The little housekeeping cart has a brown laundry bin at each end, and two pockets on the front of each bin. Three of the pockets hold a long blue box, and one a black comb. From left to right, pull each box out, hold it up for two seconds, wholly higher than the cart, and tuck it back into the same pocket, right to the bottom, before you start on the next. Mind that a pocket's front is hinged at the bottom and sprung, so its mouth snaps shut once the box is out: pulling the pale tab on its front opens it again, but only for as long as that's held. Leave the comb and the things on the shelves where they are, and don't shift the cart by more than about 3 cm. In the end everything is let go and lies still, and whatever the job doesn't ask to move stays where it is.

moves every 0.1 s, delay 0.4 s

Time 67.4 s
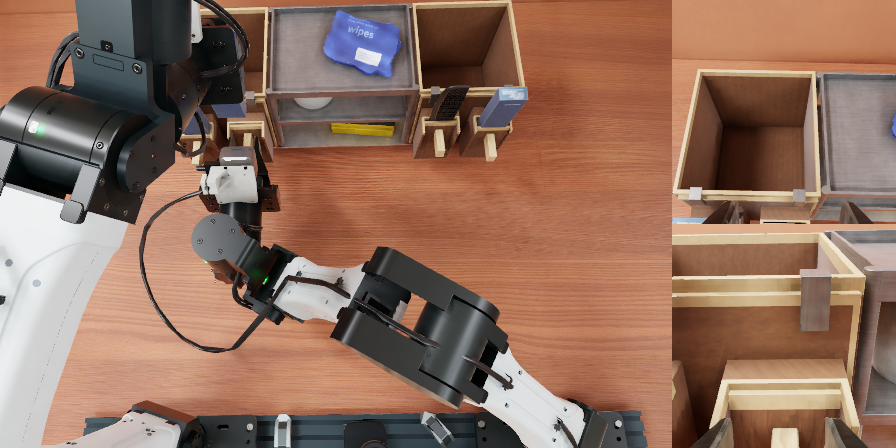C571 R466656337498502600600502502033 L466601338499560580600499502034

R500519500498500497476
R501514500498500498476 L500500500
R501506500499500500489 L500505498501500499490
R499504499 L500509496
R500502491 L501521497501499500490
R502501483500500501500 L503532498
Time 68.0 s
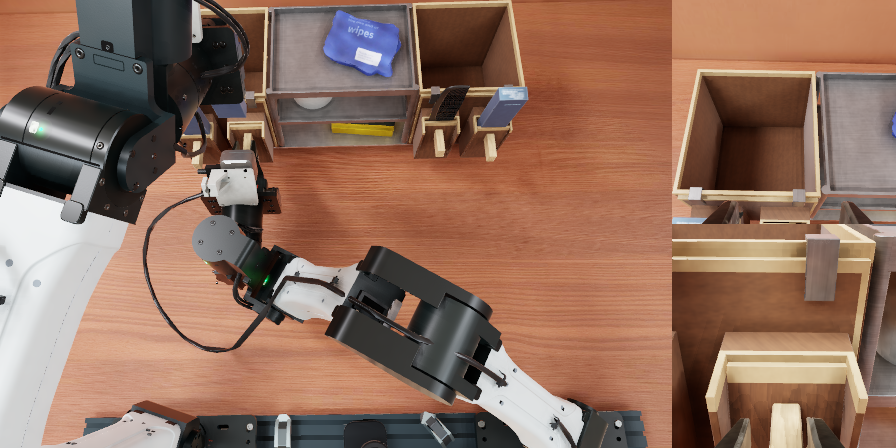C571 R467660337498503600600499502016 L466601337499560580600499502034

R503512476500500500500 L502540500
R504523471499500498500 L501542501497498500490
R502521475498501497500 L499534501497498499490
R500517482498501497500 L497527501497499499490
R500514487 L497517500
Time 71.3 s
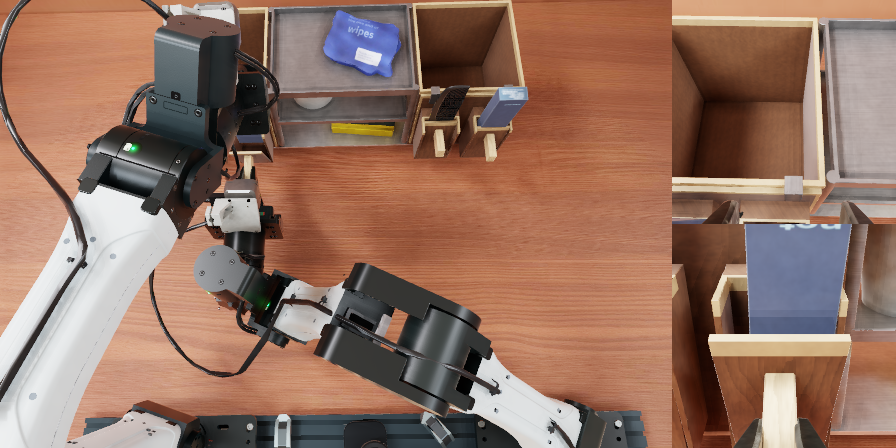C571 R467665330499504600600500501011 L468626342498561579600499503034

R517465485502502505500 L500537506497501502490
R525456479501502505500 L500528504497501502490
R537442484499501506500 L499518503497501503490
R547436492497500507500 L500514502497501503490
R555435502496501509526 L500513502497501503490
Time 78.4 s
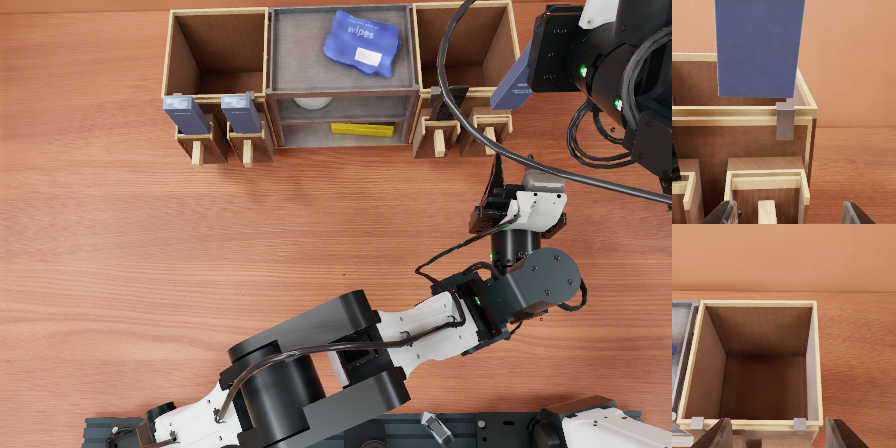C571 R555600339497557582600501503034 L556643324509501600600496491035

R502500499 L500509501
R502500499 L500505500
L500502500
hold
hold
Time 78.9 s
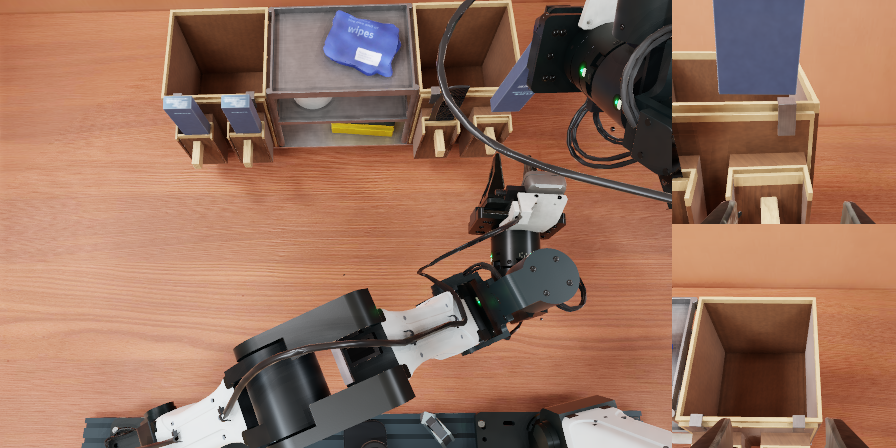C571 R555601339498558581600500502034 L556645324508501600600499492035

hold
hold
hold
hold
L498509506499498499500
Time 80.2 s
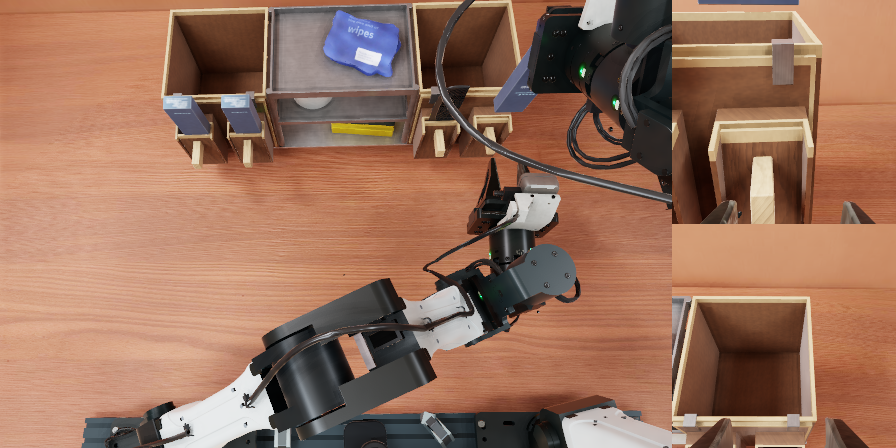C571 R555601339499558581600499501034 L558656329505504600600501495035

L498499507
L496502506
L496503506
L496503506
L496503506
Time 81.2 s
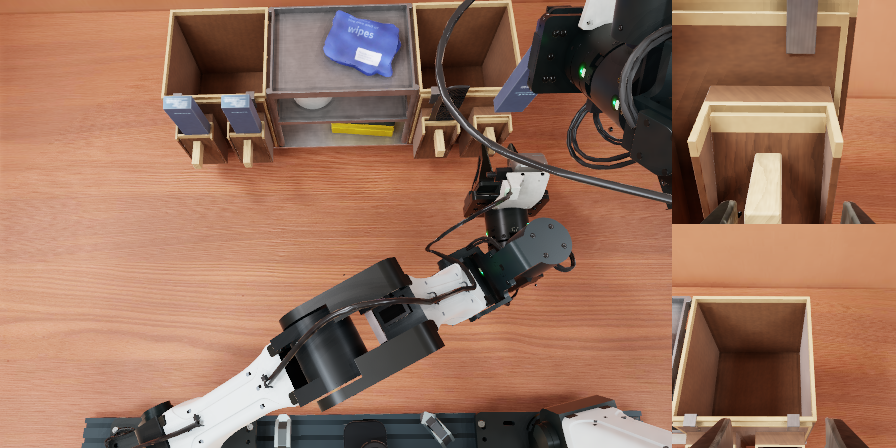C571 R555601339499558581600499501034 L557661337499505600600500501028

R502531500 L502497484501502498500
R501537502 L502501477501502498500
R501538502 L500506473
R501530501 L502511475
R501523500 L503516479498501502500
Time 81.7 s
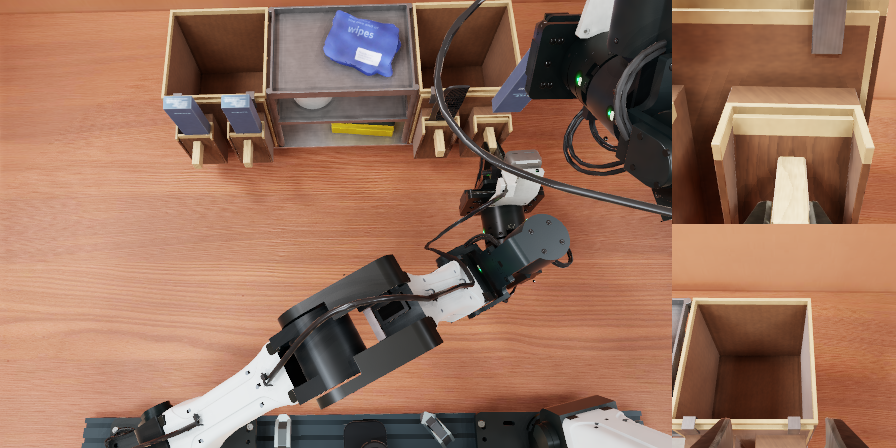C571 R555604339499556583600499502034 L555662338496505600600499504011

R501513500 L503514482
R502508498 L503513483
R502505498 L502513483
R502505498 L502513483499500503500
R502505498 L502513483499500503500
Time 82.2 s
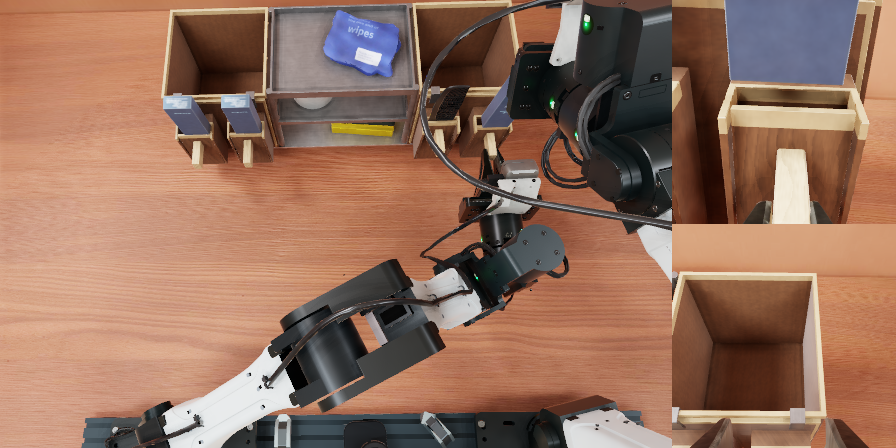C571 R555615341499557582600499502034 L555663336498504600600496502012

R502505498 L502513483499500503500
R502504499 L503512485499501503500
R501502499 L502509490
L502504496
L502501499
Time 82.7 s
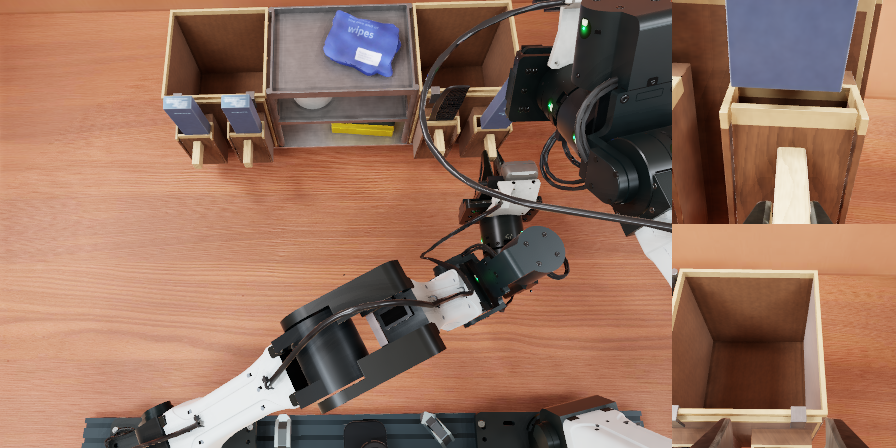C571 R555615340499557582600499502034 L555663334497505600600496503012

hold
hold
hold
hold
hold
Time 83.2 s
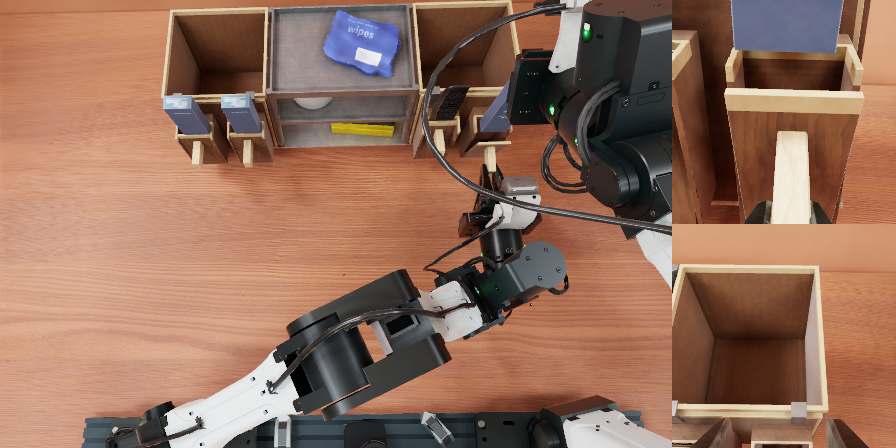C571 R555616340498557582600500503034 L555666331497505600600498503011

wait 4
R500511505497501499490
R499522509493501498490
R498531511491500498490
R497536513490500497490
R502529507498500499490
R506524502506500501490
R506537502503500501490 L502499501500501500524
R503544504499500500490 L501500501499501500524
R499545507496499499490 L497499498500498500512
R499545508496499499490 L489496498500494500500
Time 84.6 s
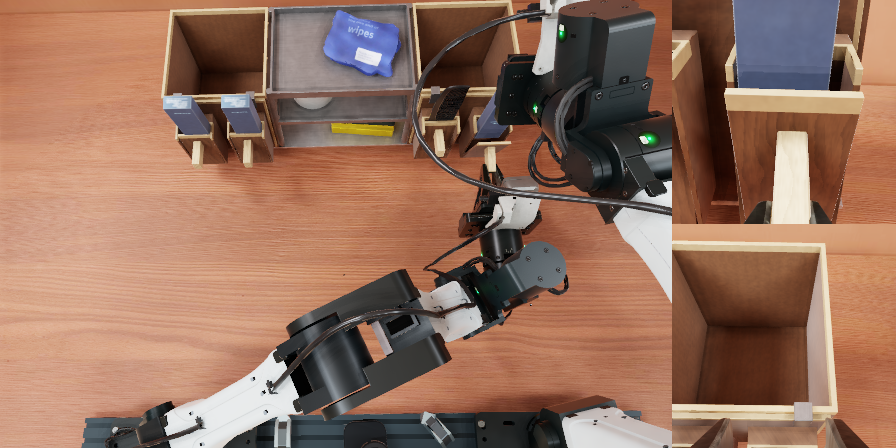C571 R555625344499560580600499502034 L555666331497505600600498503011

R499538507496499499490 L487496492501493499500
R500530505 L487495486501493499500
R500519503 L487491483501492498500
R499514502 L486486483502491497500
R499514502 L484482488503489495500
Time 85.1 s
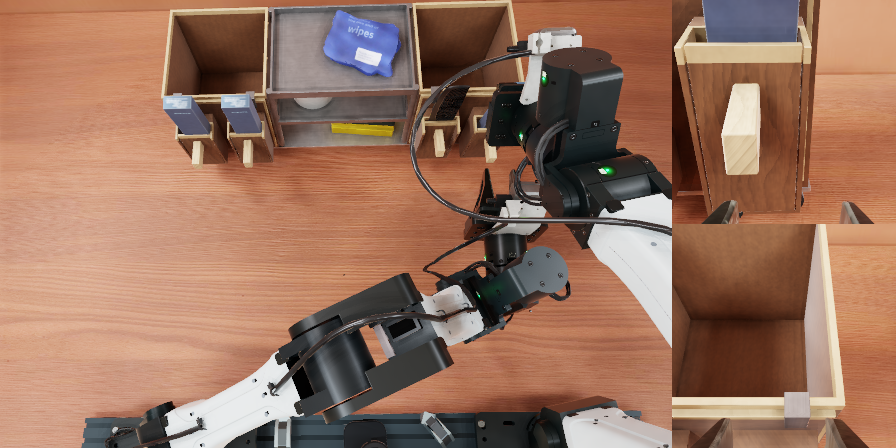C571 R557640345499557582600499501034 L559668329505507600600500495034

R499513502 L482478493503489495500
R499513502 L482475500503489494500
R499514502 L482474503503489493500
R500505500498500500520 L484472505503489493500
R500497499500500500520 L484472505503489493500
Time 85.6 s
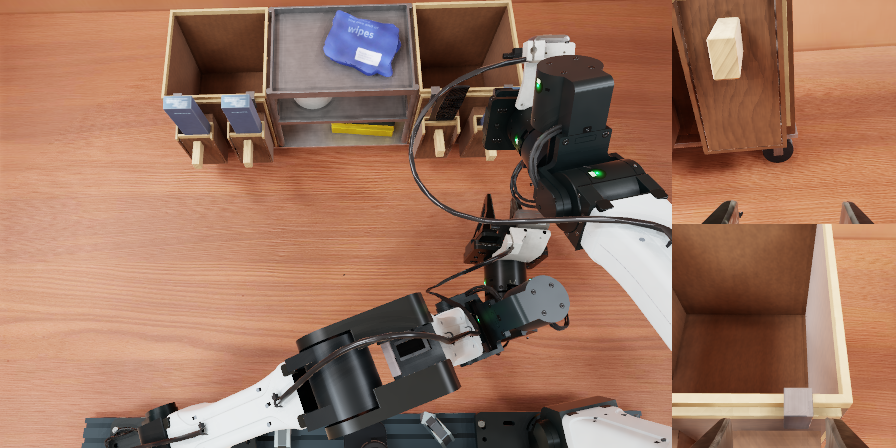C571 R557641346499557582600499502034 L560672321508509599600504492034

R499496492499501500517 L485472505504489493500
R497492485498502500500 L485471505504490493500
R498483475 L486475504503491495500
R498470470503502501500 L488483504502492496500
R500462469505502501500 L491494502501495499500
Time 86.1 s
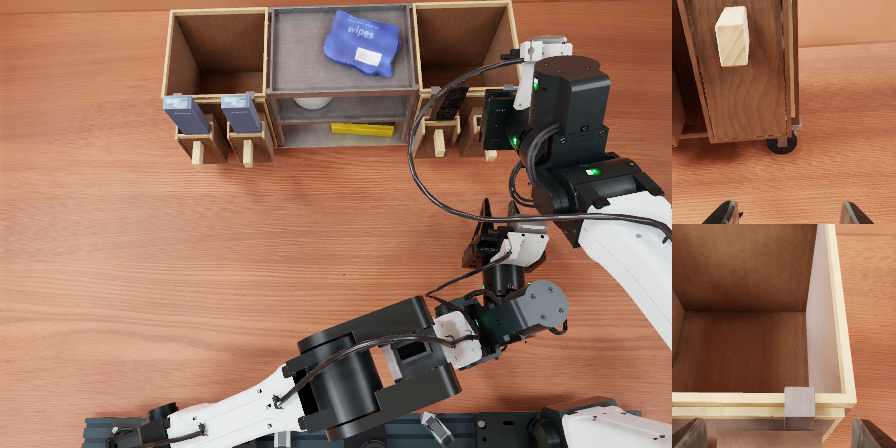C571 R557643346499558581600499502052 L560673320507509599600504493034

R502462469506501501500 L494502501500497501500
R502469476505501501500 L497504501
R501475482505501501500 L499503501
R500484489503501500500 L500503501
R500489493 L500503501
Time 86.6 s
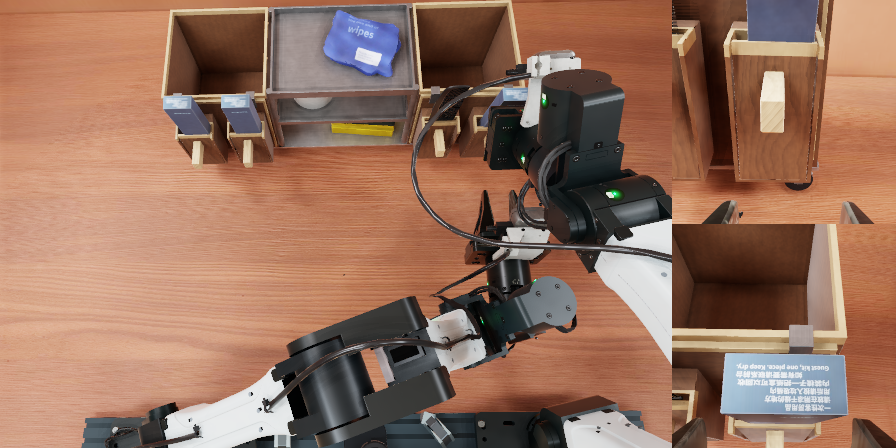C571 R556638336498561579600499503052 L557665320500505600600498500034

R500491495 L500503501
R500491495 L500503501
R500491495 L500503501
R501491497 L500503501
R501494499 L500502501
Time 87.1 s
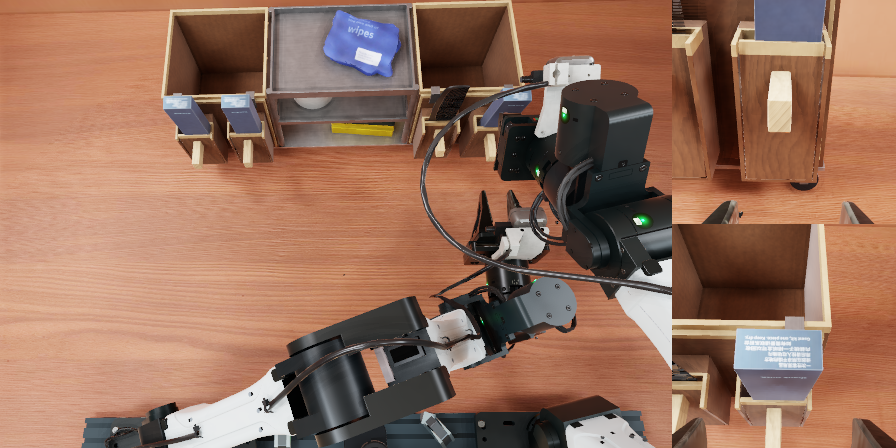C571 R557633332498559581600500503052 L556665320499505600600498501034

R501497500 L500502501
R500497500 L501502501
R500497500 L501502501
R499497500
R499497501
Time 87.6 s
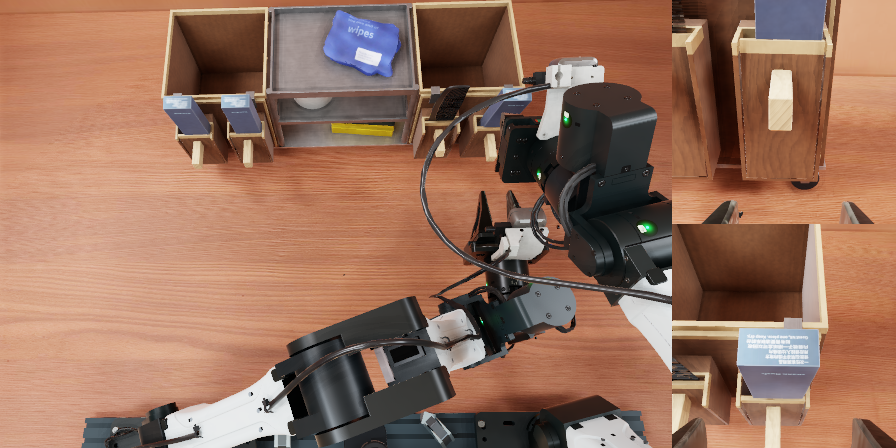C571 R557631331499558582600499502052 L556665320499505600600498501034

R499498501
R500498501
R500498501
R500498501
R500498501
R500498501
R500498501
R500498501
R500498501
R500498501
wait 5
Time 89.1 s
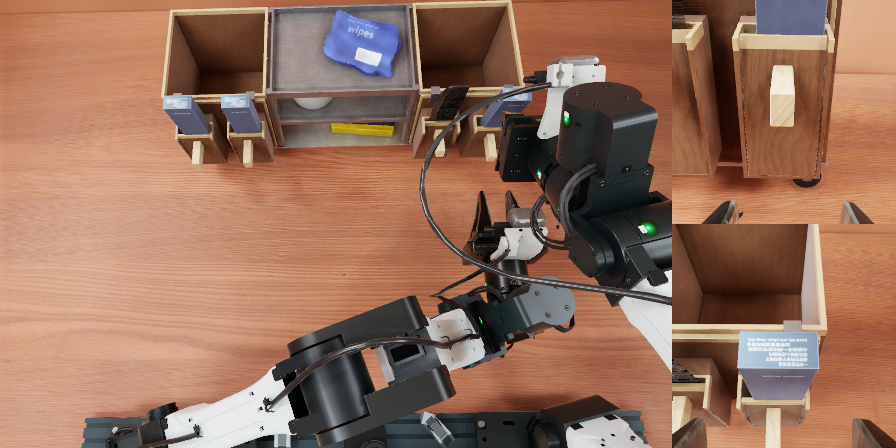C571 R557630331499557582600499502052 L556666320499506600600499501034

done
